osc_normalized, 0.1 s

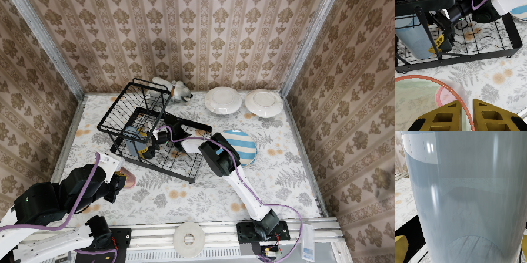R 376 200 81, -16 98 -10, 99 16 -5, 97. L 141 191 267, 63 -36 -69, -48 -88 2, 8. Camera -136 -34 924, 56 -3 -83, -4 -100 1

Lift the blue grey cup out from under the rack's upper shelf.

[-0.001, 0.025, -0.003, 0.000, 0.000, 0.000, -1.00, 0.001, 0.001, 0.003, 0.000, 0.000, 0.000, 1.00]
